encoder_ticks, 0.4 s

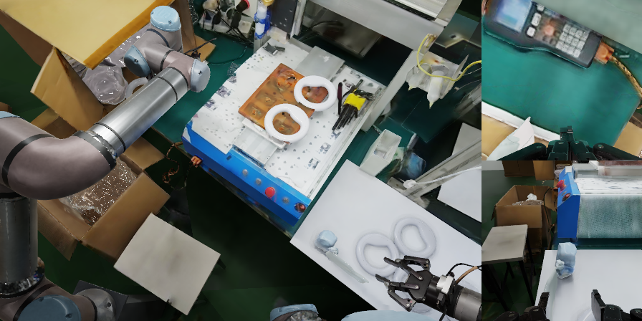R joints 21 -84 121 -83 -59 29, 351 -461 133, 26 74 -62, 94 -34 -1, 49. L joints 78 -49 65 -104 -84 -106, 766 311 125, -1 11 -99, -100 -8 0, 0. Camera 186 -100 994, 39 11 -91, 28 -96 0
2287,1094,3421,1109,1381,2375,49,2938,1492,2782,867,1088,845,0

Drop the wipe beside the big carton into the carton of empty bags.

2287,1094,3421,1109,1381,2375,49,2935,1526,2758,851,1148,926,71
